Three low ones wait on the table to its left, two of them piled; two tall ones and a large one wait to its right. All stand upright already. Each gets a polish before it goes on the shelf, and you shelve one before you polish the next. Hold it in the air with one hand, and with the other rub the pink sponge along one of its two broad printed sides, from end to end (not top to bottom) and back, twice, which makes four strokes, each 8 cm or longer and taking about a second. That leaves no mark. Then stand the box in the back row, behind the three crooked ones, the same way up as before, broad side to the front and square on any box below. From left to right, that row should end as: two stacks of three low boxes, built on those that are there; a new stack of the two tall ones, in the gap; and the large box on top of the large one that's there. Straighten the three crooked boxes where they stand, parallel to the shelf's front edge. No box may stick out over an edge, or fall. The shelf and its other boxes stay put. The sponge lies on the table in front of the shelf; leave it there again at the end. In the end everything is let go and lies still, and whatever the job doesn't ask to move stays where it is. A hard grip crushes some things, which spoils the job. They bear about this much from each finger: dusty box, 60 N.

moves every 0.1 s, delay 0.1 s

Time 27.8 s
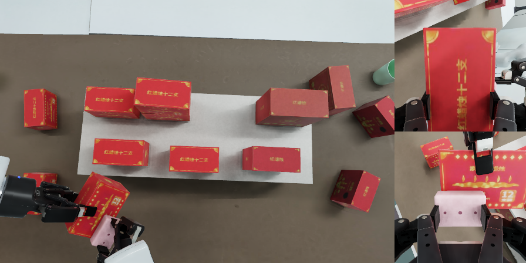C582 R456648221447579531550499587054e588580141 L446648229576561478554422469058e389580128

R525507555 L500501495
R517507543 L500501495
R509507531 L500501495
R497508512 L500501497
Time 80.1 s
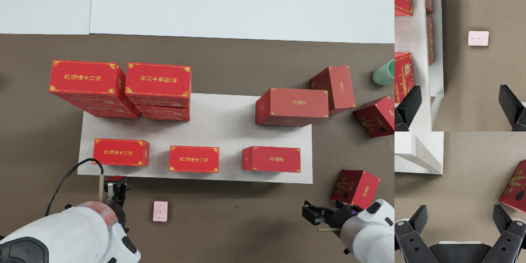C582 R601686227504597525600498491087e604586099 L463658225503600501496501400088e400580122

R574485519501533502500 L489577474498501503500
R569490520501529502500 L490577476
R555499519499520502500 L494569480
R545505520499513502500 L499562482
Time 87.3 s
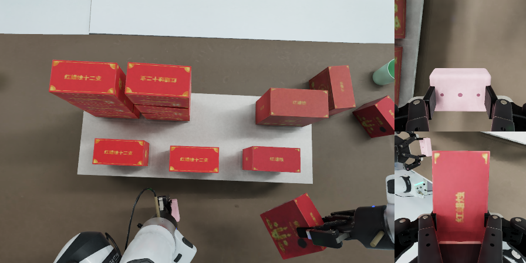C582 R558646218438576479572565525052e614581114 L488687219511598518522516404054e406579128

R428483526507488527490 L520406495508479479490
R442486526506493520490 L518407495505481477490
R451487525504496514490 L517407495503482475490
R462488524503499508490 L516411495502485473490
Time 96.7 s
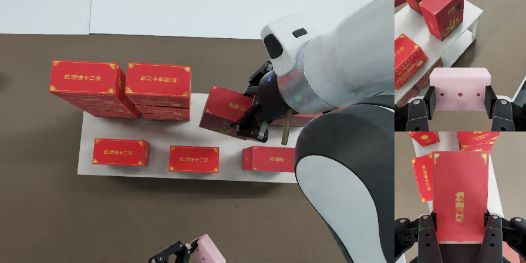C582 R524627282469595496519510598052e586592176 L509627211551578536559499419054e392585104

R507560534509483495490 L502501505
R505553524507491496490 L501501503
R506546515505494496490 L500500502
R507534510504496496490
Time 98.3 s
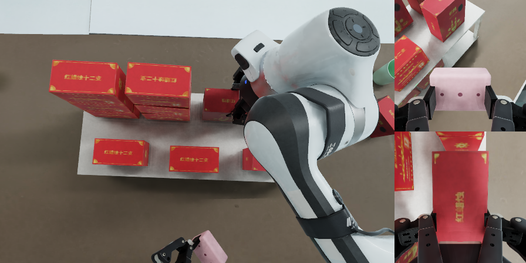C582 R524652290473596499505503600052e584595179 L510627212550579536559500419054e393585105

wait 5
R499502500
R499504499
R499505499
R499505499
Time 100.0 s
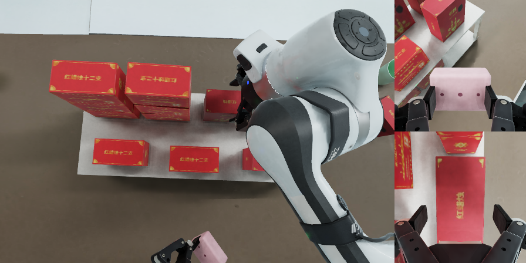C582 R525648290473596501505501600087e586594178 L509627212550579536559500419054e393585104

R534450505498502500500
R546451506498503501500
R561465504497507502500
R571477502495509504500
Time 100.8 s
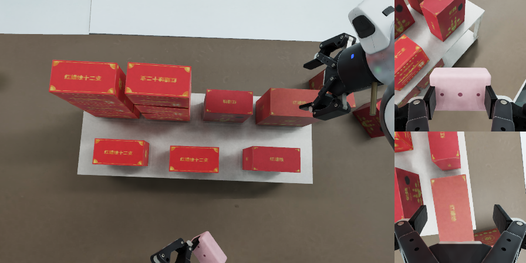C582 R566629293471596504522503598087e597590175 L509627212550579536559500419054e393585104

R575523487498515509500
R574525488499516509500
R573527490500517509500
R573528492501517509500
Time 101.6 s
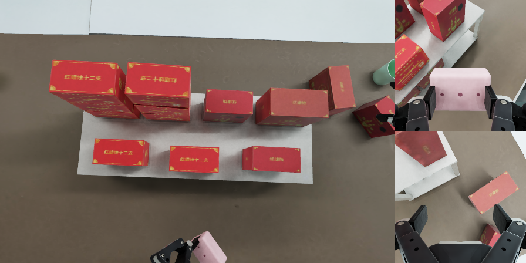C582 R618645290466592517554504584087e609584163 L509627212550579536559500419054e393585104

R568541505505520507500
R566544507506520506500
R563550509507521506500
R561557511507521505500
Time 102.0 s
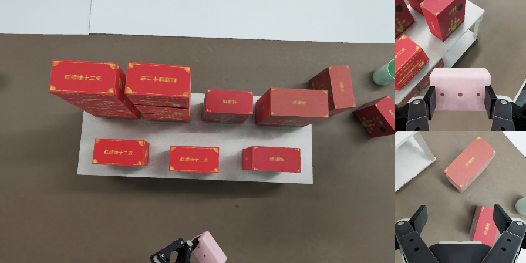C582 R641657290468590530570501571087e612584163 L509627212550579536559500419054e393585104

R551562512506519504500
R542564512505517504500
R528557512503512503500
R519550511502508503500
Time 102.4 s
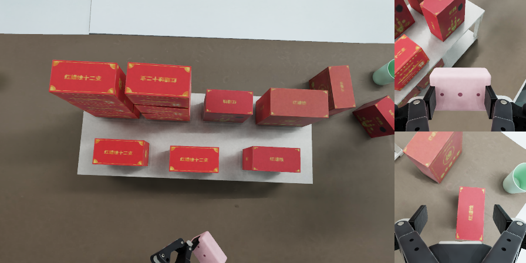C582 R655675291473587540581499558087e614585165 L509627212550579536559500419054e393585104

R512537510502505502500
R508528510502503502500
R505522509502502502500
R504519508501502502500
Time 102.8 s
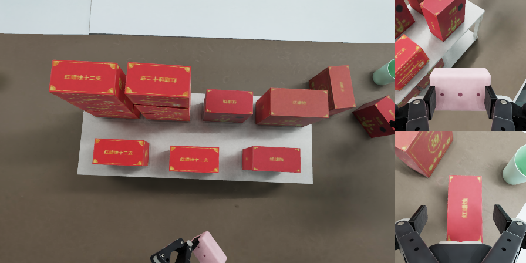C582 R657684291474587541583499556087e615587169 L509627212550579536559500419054e393585104

R503514508501501502500
R502510509501501502500
R502507509502501503500
R502505510502502503500
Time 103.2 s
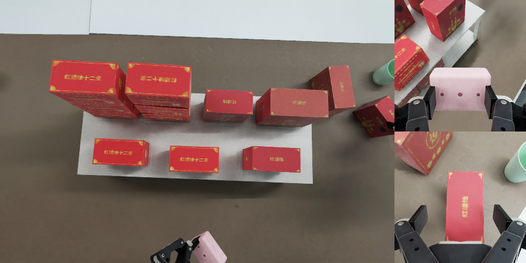C582 R657686291474587541583499556087e615588170 L509627212550579536559500419054e393585104

R503505509502502502500
R503506509501502502500
R503506508
R503504507
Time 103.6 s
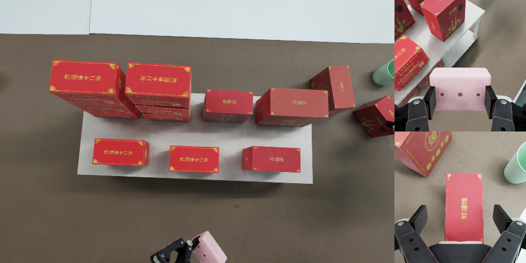C582 R658687292473587542584500555087e615588171 L509627212550579536559500419054e393585104

R503501506
R502499504
R501498502
R500498500
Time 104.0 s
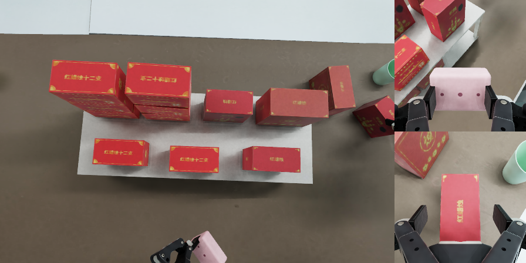C582 R658688294473586542584499555087e616589173 L509627212550579536559500419054e393585104

R499498499
R499499498
R499499498
R499499498
R499499498
R499499498
R499499498
R499499498
R499499498
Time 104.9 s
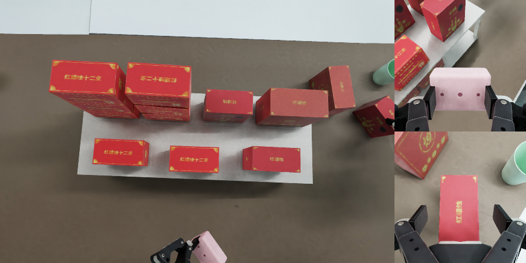C582 R658688294473586542584500555087e616589173 L509627212550579536559500419054e393585104

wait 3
R499511499
R499523499500499500500
R499533500
R501540501
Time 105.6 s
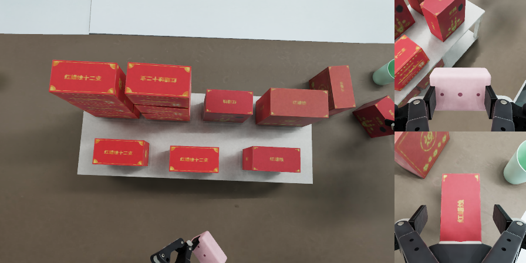C582 R658691293471586542583501555087e616590174 L509627212550579536559500419054e393585104

R503535503
R503528504
R503517504501500498484
R502508504502500499484
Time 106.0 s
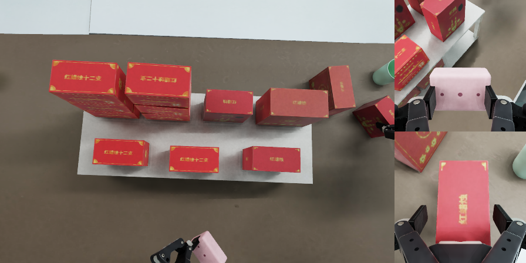C582 R658699293471587541583502556087e616591177 L509627212550579536559500419054e393585104

R502503504502500499460
R503501503502500499460
R502501503502500499460
R501501503502500499460
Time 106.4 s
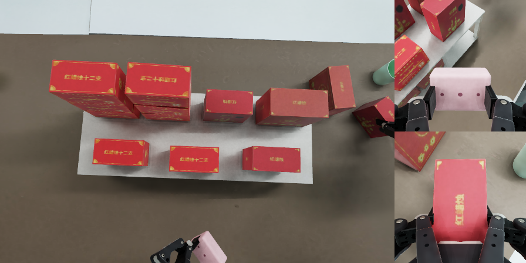C582 R658699293471587541583501555055e616592177 L509627212550579536559500419054e393585104

R500493502502500499460
R499484500501500499460
R493468490500500500460
R486453479499500501460
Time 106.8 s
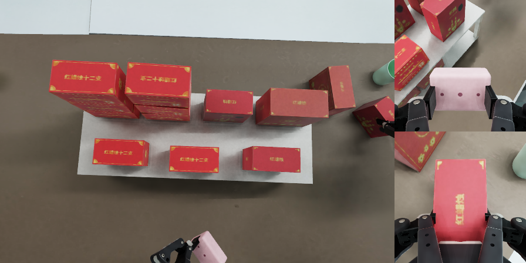C582 R658697293471586541583501556053e616590175 L509627212550579536559500419054e393585104

R475442460496501504490
R466438444494501507490
R458442430492501509490
R454449423491501510490
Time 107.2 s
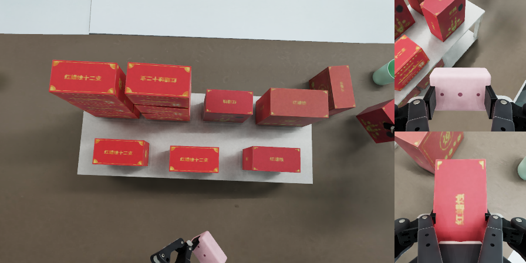C582 R650682283465586537583510555053e614585163 L509627212550579536559500419054e393585104

R452457421490502510490
R452462421490502510490
R451466422490501509490
R450467424491501509490
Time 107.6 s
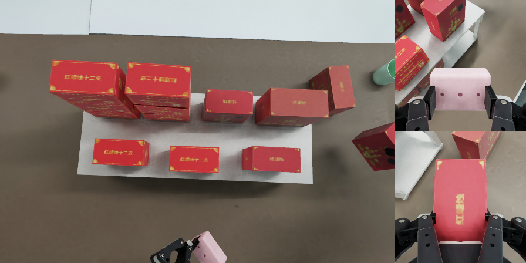C582 R636669261453584528580527553053e611579143 L509627212550579536559500419054e393585104

R447466428491501509490
R445465432492502509490
R440464438492501508490
R436465443492501508490
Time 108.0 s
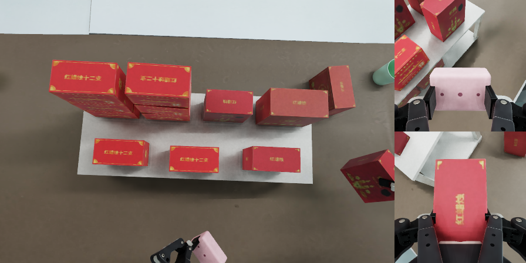C582 R620659242442579520575542551053e608579124 L509627212550579536559500419054e393585104

R431465452492501508490
R428465459492501508490
R423464471493501509490
R419463480493502511490
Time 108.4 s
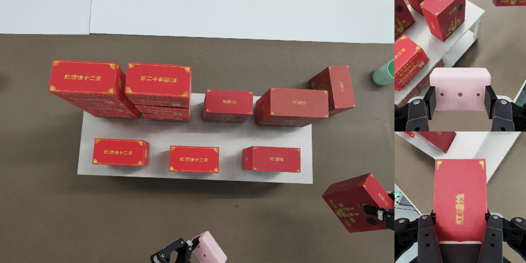C582 R599648229435575512570554547053e605581111 L509627212550579536559500419054e393585104

R418464490493502511490
R418465496493501511490
R418468501493501512490 L501503503
R418468505493501512490 L501505506
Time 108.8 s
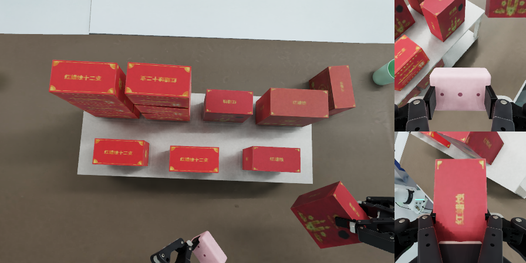C582 R574638227426567506562565544053e605583106 L509627212550579536559500419054e393585104

R418472507493501512490 L503511513
R418477510493501511490 L504515519
R424489510494502509490 L506520526
R430500509494502508490 L507523531
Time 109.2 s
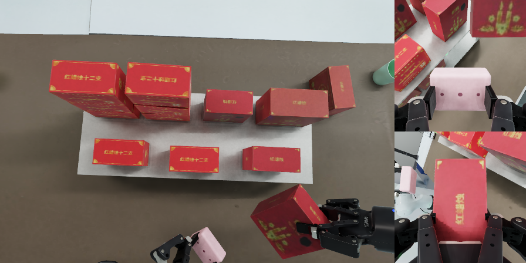C582 R549631226418557501553575540053e605582107 L509630215550578537560500420054e394584106

R445512507496502505490 L507522532
R458519505497502503490 L507521531
R473520503498503502490 L506516526
R482518502499503501490 L506512522
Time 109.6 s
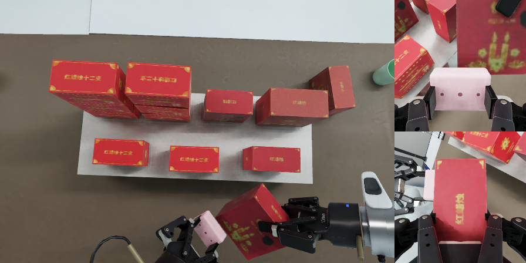C582 R534635226416554498550578538053e605581110 L511637221550579537560500420054e397582112

R488514502500503501490 L505507518
R490512502 L504503516
R492508503 L503501513
R493504504 L503499512
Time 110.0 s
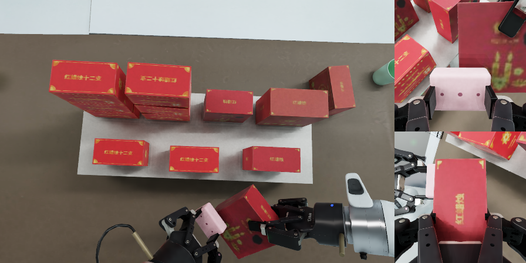C582 R532639225416554498550578537053e605581110 L511639224550579537560500420054e398581114

R494501505 L503498511
R495500505 L503498510
R495500505 L503498510
R495500505 L503498510
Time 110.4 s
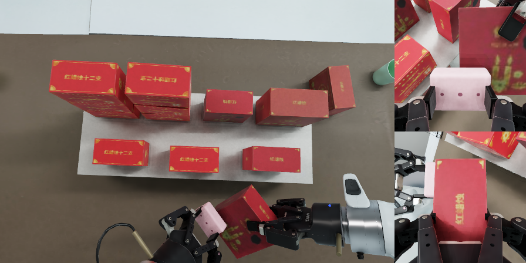C582 R532639226416554499550578536053e605581110 L511639224550579537560500420054e398581115

R496500504 L503499509
R497500502 L504499507
L503500503
hold
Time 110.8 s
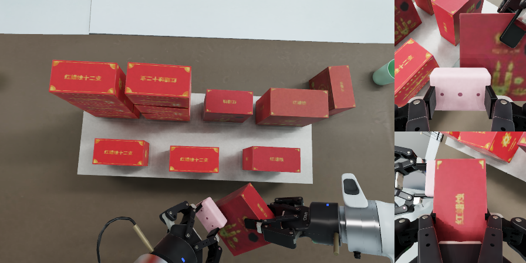C582 R531639226416554500550578537053e605581110 L512639227550579537559500419054e399581116

L500500498
L499500497
L498500497
L498500497
L498500497
L498500497
L498500497
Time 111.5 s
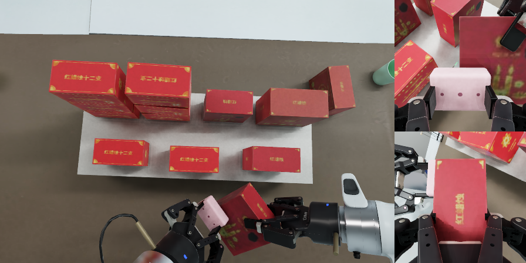C582 R531639226416554500550578537053e605581110 L512639227550579536559499419054e400581117

L499499497
L499499498
L498499498
L498498498
L498498499
L501506503
L505515508
L507515505
L509514502
L518511491
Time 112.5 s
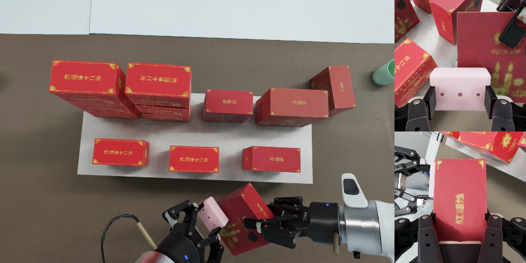C582 R531639226416554500550578537053e605581110 L513641226549580535559500419054e400581117

L526509480
L533508469
L537507462
R500497500 L536506460
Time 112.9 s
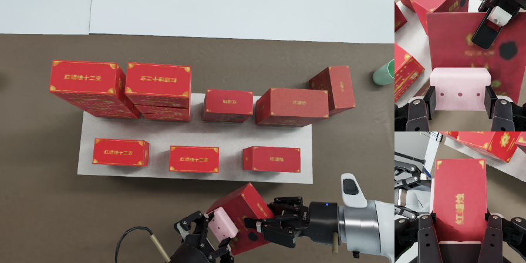C582 R531641226416554501550578537053e605581110 L520642218550579535558499419054e401581115

R499495500 L534505460
R499495500 L527505470
R499495500 L520505479
R499495500 L509504495
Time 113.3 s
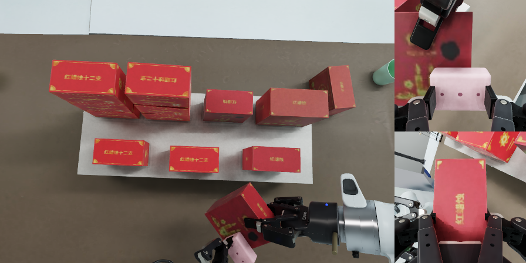C582 R531640227416554501550578537053e605581110 L528642206550579535558500418054e402582113

R499497499 L500503507
R500498499 L490503522
L481504533
R500500498 L470505546
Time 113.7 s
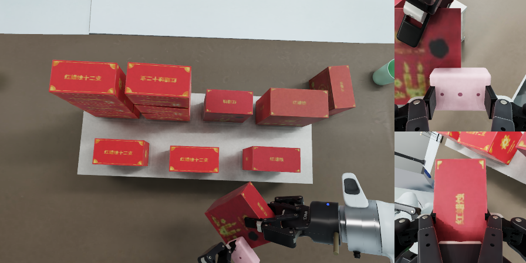C582 R531639227416554501550578538053e605581110 L528642207550579535558500419054e402582113

R500501497 L464507553
R500501497 L465510551
R500502498 L469512545
L480513533
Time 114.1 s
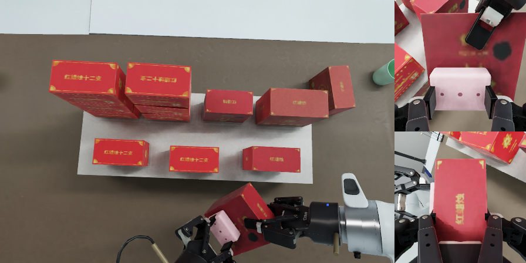C582 R531639226416554500550578537053e605581110 L515640223548579538560502420054e401581115

R501502501 L488512524
R501502501 L501512509498501498490
R501502501 L510511498498501498490
R501502501 L521510484498501498490
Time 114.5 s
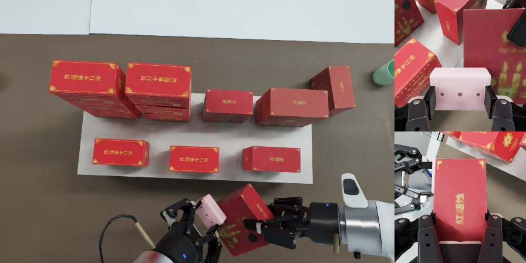C582 R531639226416554500550579537053e605581110 L511641227548579538560502420054e401581116

R501502501 L529510473498500498490
R501501501 L537509461498500498490
L541507454498499498490
R499498502 L541505453
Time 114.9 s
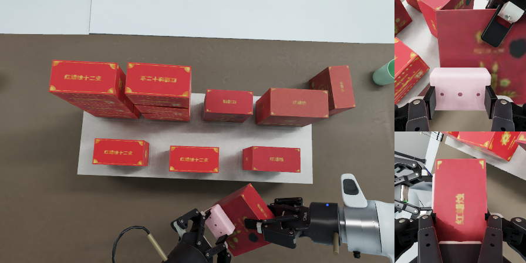C582 R531640226416554500550579536053e605581110 L519642219549579537559501419054e401581115

R498496501 L538505455
R498496501 L530506467
R498496501 L522506477
R498497501 L510506494
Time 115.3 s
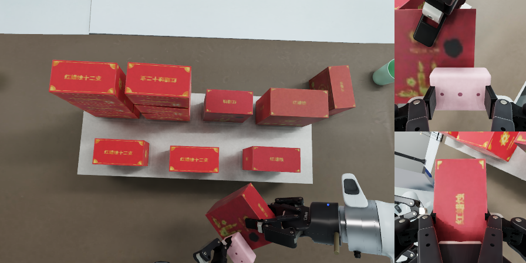C582 R531640226416554500550579536053e605581110 L528642206549579536559500419054e402582112

R498499500 L501505506
L490505521
R499501499 L482505532
R499502498 L472506545
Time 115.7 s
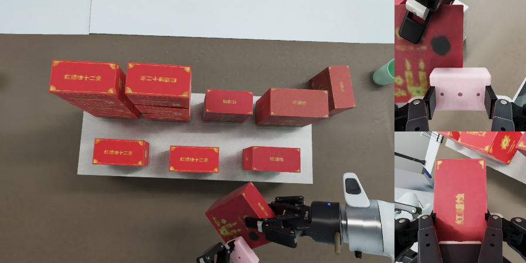C582 R531639227416554501550578537053e605581110 L527641208549579536559500420054e402582112

R499503497 L466508551
R499503496 L466511550
R500503497 L470512546
R502503498 L481512534498501498490
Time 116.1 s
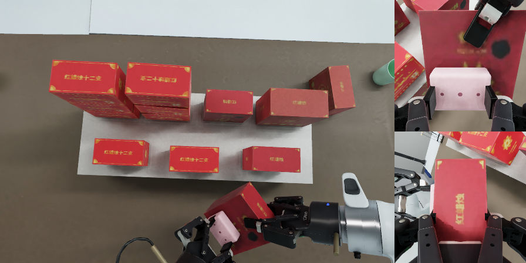C582 R530639227416554501550578538053e605581110 L515640222548579539560502420054e401581114

R502503499 L489512525497501498490
R502503499 L493502509497502498490
R503502500 L493492496497502498490
R502494504 L493480482498501498490
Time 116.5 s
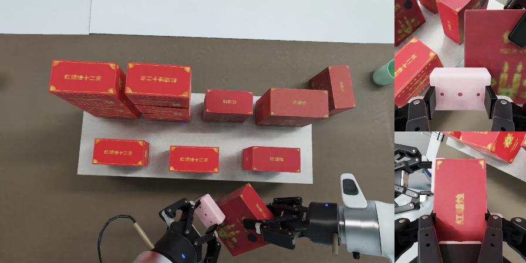C582 R530639226416554500550578537053e605581110 L510641228548579538560502420054e400581115

R503486508 L493469472
R502469516505495496490 L496465460
R502455523509489492490 L500465453499500497490
R503447537515483487490 L504473456498499497490
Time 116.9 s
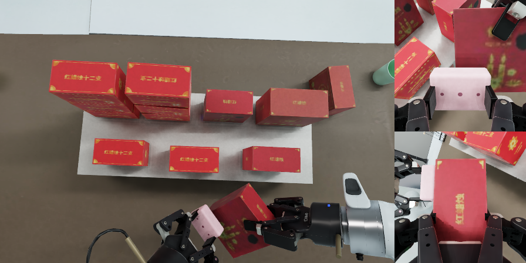C582 R530632227416554498549577542053e605581113 L509632220548579537559502419054e397583109

R503446549518479484490 L507482462498499497490
R501457563520477483490 L506492476498499498490
R500469573520476484490 L505498488498499498490
R497484582521475484490 L504501495498499498490
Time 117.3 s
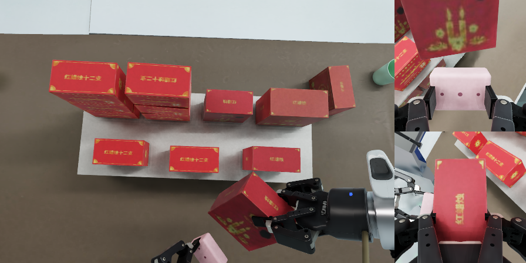C582 R530615237425566495548559565053e603579125 L510626211549579538559503419054e393585103

R495494587522474484490 L503502498497499497490
R491498589523473485490 L503502498497499497490
R488497589524472485490 L503502498497499497490
R485497586525473486490 L503502498498499498490
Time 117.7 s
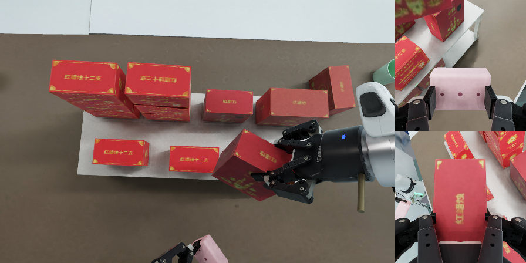C582 R528613259437577493535537586053e599580149 L510626210549579537559501419054e393585103

R483496583525474487490 L503502499
R484503573523476489490 L502502499
R488511565521478490490 L502502500
R493519552517484492490 L501502501
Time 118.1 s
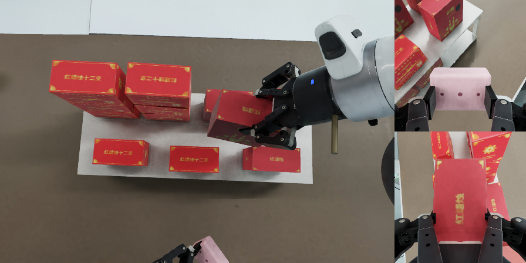C582 R523614279446584496515514598053e594587170 L510627210549579537560500420054e393585103

R498522541513488494490 L501501502
R501520529509493496490 L502500502
R503516523508496497490 L502500502
R504512518507498497490 L502499502
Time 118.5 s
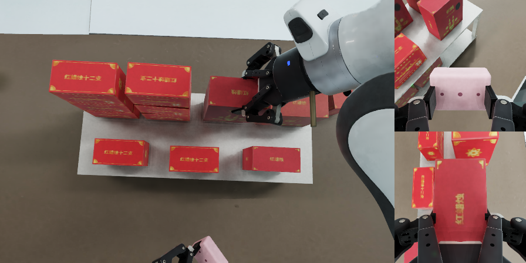C582 R521621286448586497506507600053e591593178 L510627210549579536560500420054e393585103

R505510515506498497490 L502500502
R504508513506499497490 L502500501
R504506512505499497490 L502500501
R504505511505499497490
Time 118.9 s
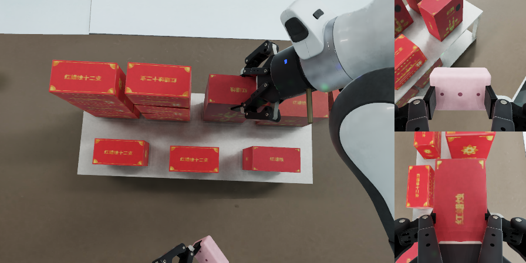C582 R521622288448586497505506600053e591593179 L510627210550579537560500420054e393585103

R504505511505499497490
R504505511505499497490
R504505511505499497490
R503504509504500498490
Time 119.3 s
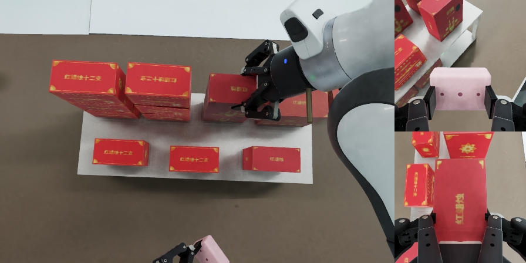C582 R522623289450586499505504600053e591593179 L510627210550579536560499420054e393585104

R502503506
R502501503
hold
hold
